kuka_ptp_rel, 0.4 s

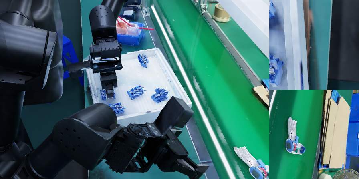R joints 21 -8 -24 -153 13 71 50, 367 -325 206, 81 22 -54, 27 -96 1, 107. L joints -71 36 -121 -137 -38 24 -76, 187 54 60, 1 -1 -100, -5 100 -1, 0. Camera 161 -708 780, 11 73 -67, 99 -16 -1

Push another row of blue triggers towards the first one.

L: PTP_REL {A1 -0.98, A2 5.19, A3 -2.62, A4 -0.76, A5 -1.55, A6 -3.08, A7 2.33}
